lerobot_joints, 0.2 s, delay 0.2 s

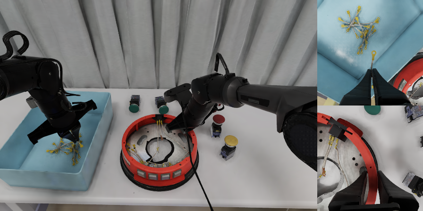R joints 24 124 -90 -1 42 -5, 452 -102 62, 32 12 -94, 47 -88 5, 18. L joints -13 106 -78 -1 61 -54, 369 205 119, 12 -3 -99, 63 -77 10, 2. Camera -2 -16 552, 75 0 -66, -1 -100 -1
{"right_j1.pos": 23.8, "right_j2.pos": 124.0, "right_j3.pos": -89.6, "right_j4.pos": -0.9, "right_j5.pos": 41.5, "right_j6.pos": -4.9, "right_grip.pos": 18, "left_j1.pos": -13.5, "left_j2.pos": 106.1, "left_j3.pos": -78.5, "left_j4.pos": -1.1, "left_j5.pos": 61.1, "left_j6.pos": -53.9, "left_grip.pos": 2}

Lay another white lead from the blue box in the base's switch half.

{"right_j1.pos": 23.7, "right_j2.pos": 124.5, "right_j3.pos": -89.5, "right_j4.pos": -0.5, "right_j5.pos": 42.2, "right_j6.pos": -3.9, "right_grip.pos": 13, "left_j1.pos": -13.4, "left_j2.pos": 105.0, "left_j3.pos": -78.8, "left_j4.pos": -0.4, "left_j5.pos": 61.1, "left_j6.pos": -52.3, "left_grip.pos": 0}
